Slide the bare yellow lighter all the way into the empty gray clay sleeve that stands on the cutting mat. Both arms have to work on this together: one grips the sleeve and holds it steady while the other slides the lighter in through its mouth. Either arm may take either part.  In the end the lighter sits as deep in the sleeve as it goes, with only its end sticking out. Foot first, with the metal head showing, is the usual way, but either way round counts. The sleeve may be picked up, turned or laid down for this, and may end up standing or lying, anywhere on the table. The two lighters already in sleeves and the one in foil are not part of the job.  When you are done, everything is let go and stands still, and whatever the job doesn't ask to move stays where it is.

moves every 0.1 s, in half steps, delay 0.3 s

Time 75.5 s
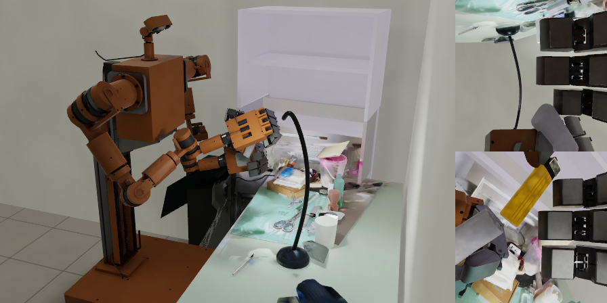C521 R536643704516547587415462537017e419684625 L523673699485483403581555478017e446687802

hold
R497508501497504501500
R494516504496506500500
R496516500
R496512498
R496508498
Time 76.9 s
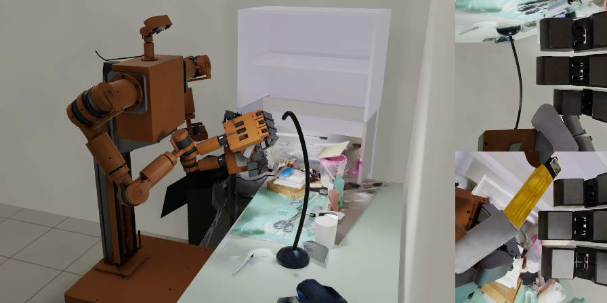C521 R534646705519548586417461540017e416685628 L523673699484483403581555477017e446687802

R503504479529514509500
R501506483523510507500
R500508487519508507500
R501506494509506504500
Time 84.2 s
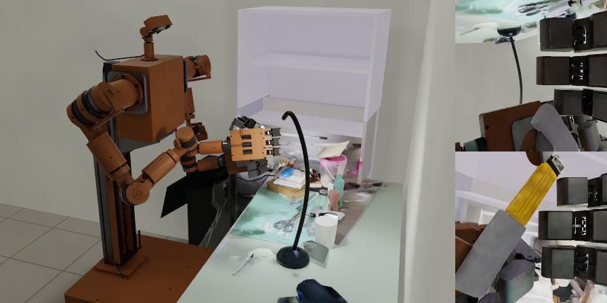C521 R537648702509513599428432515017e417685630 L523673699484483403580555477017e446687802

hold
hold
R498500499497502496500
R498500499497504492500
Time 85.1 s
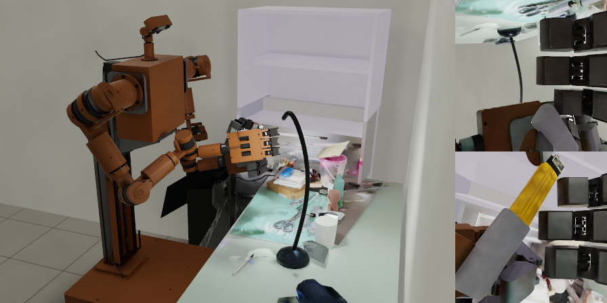C521 R536648703511511599424437516017e416685630 L523674699484483403580555477017e446687802

R494500499
R496500498e488504507
Re489502508
hold
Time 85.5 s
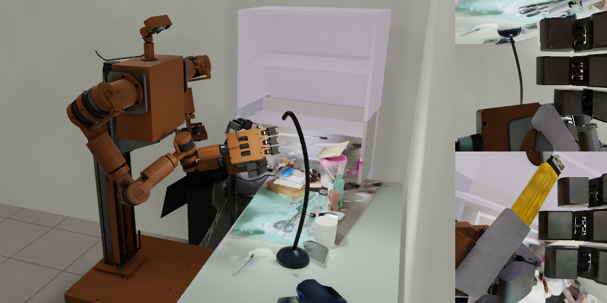C521 R535648703512512599422440517017e416685630 L523674699484483403580556478017e446687802

hold
hold
R504492502
R506482501498498499500
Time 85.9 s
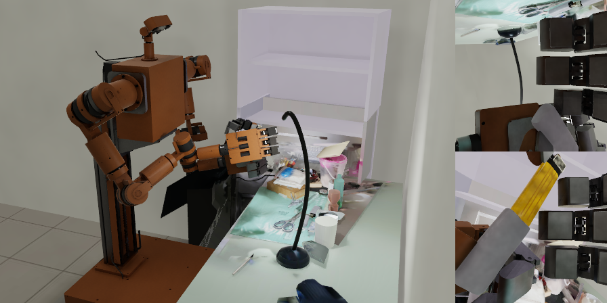C521 R535648702512512598422440517017e415686630 L523674699484483403580556478017e446687802

R504486502494492499500
R501492503490488502500
R499498506486486502500
R498500510482484500500
R498500510484486501500
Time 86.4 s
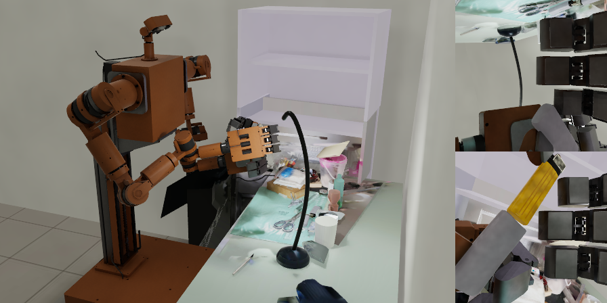C521 R536647703508517598422440517017e416685628 L523673699484483403580555477017e446687802

R499500506488490501500
R499502506493494501500
R497502505496498503500
R498500504
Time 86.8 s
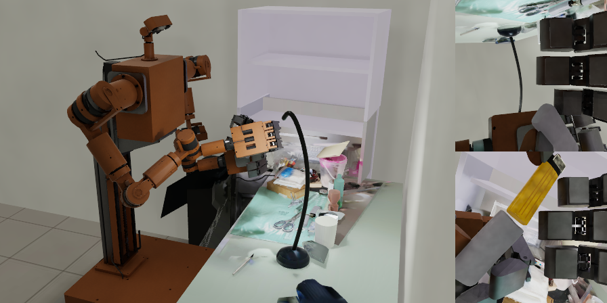C521 R535647705499529596421441517017e420683621 L523673699484483403580555477017e446687802

hold
hold
hold
R501506498
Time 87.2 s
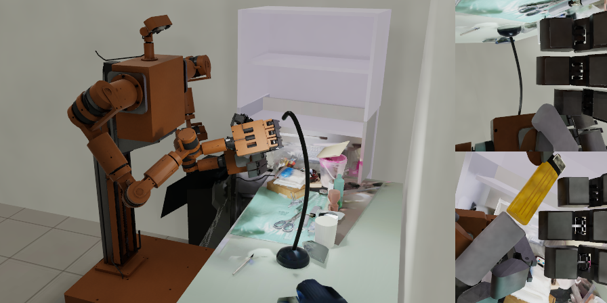C521 R535647706496532595421441517017e422683619 L523673699484483403580555477017e446687802

R504510497
R501510498
R500510500
R497506501
hold
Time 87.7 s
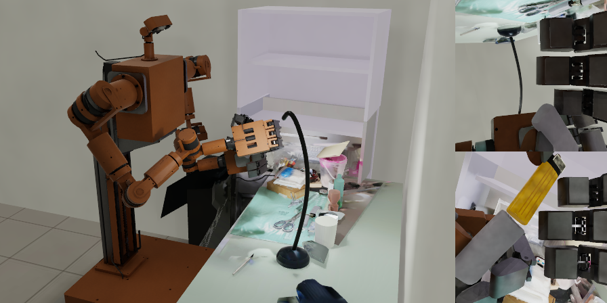C521 R535648705496531595421441517017e422682619 L523673699484483403580555477017e446687802

hold
hold
hold
hold
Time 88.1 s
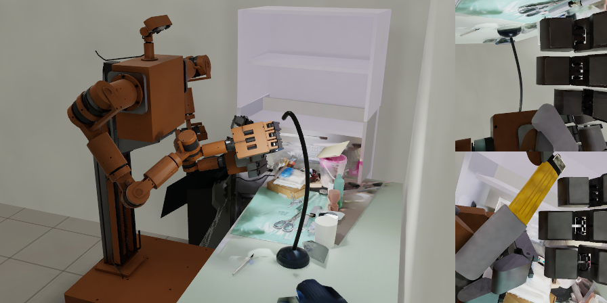C521 R535649705496531595421441517017e421683619 L523674699484483403580556478017e446687802

R502496501
R506490501
R504492502
R501496503
R500500504
R497504507
R497502505
hold
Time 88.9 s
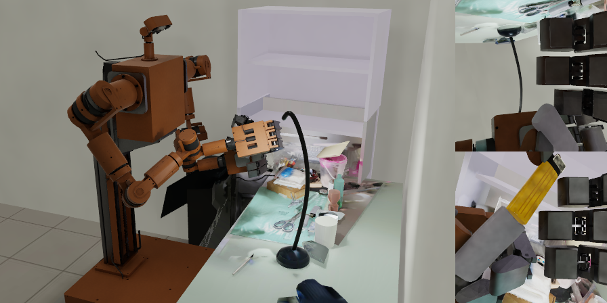C521 R536648706496532595421441517017e422683619 L523673699484483403580555477017e446687802

hold
hold
hold
hold
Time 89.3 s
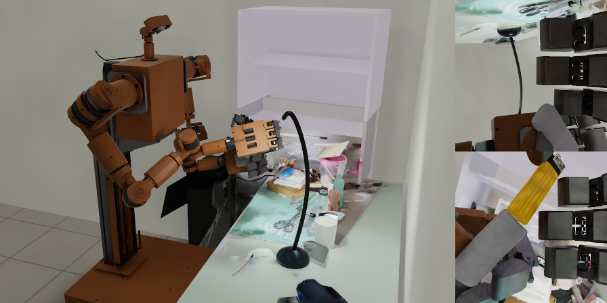C521 R535648706496532595421441517017e422683620 L523674699484483403580555477017e446687802

R499498497
R500496496
R501498494
R500500496
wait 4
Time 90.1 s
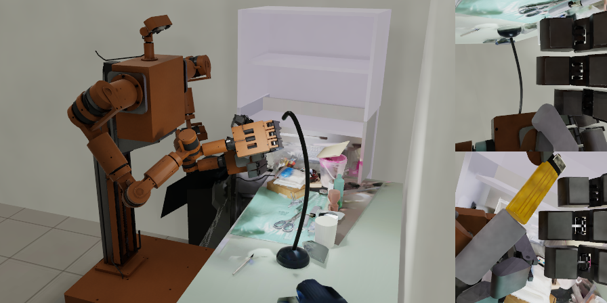C521 R535648706496532595421441517017e421683619 L523674699484483403580556478017e446687802

R501500498
R502500496504500500500
R502496492510502498500
R500490491511504494500
R500494487512506493500
R498498486514506493500
R498502490509504495500
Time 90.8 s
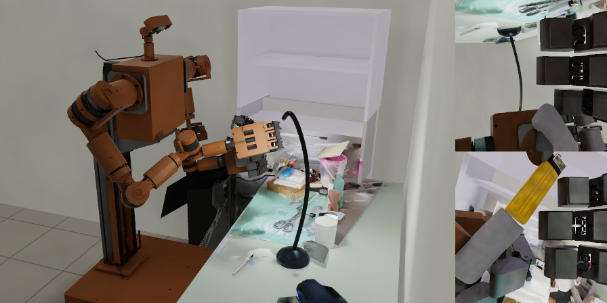C521 R535648705497528596421441515017e420683620 L523673699484483403580555477017e446687802

R498500495
R498500499
R499502502
R500502504
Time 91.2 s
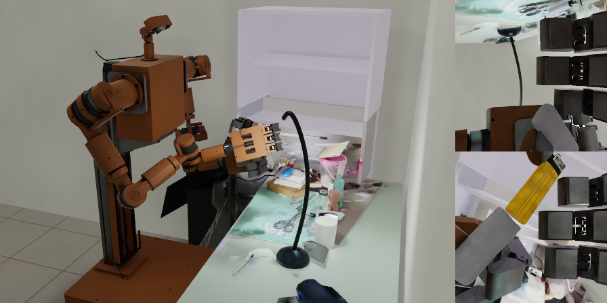C521 R535647702501519598419443512017e417685623 L523673699484483403580555477017e446687802

hold
hold
hold
hold
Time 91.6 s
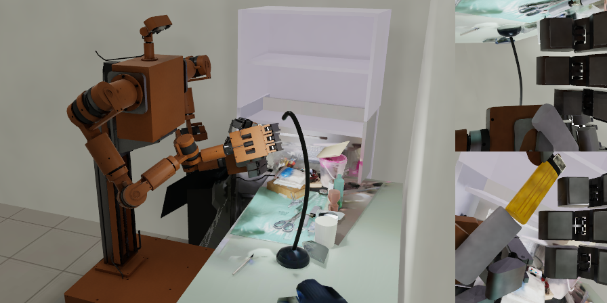C521 R535647702502519598418443513017e416685623 L523673699484483403580555477017e446687802

hold
R499500502
R499502502
R498502504
R500502504
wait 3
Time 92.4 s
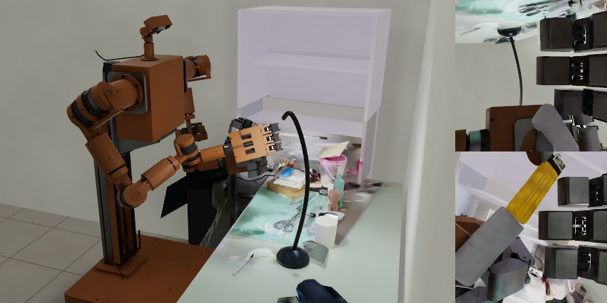C521 R535647703502519598418444512017e416685624 L523673699484483403580555477017e446687802

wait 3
R499500502
R500500504
R500500504
R498500504
R498500504
R500502504
